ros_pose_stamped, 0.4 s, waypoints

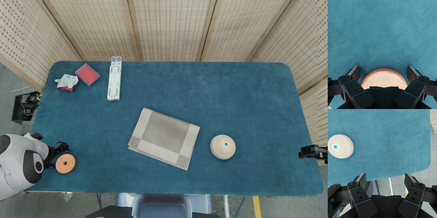R 333 -476 286, 0 -1 -100, -14 -99 1, 70. L 297 494 10, 0 0 -100, 80 -60 0, 85. Camera 235 -10 864, 37 3 -93, 7 -100 -1
right_pose: {position: {x: 0.3334, y: -0.4763, z: 0.2859}, orientation: {x: 0.998, y: -0.069, z: 0.003, w: 0.006}}
right_gripper: {position: 0.0698}
left_pose: {position: {x: 0.2970, y: 0.4935, z: 0.0103}, orientation: {x: 0.893, y: 0.450, z: 0.000, w: 0.002}}
left_gripper: {position: 0.0848}

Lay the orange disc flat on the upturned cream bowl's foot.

right_pose: {position: {x: 0.3274, y: -0.4764, z: 0.2945}, orientation: {x: 0.999, y: -0.050, z: 0.001, w: 0.002}}
right_gripper: {position: 0.0703}
left_pose: {position: {x: 0.2974, y: 0.4941, z: 0.0111}, orientation: {x: 0.895, y: 0.445, z: 0.002, w: 0.004}}
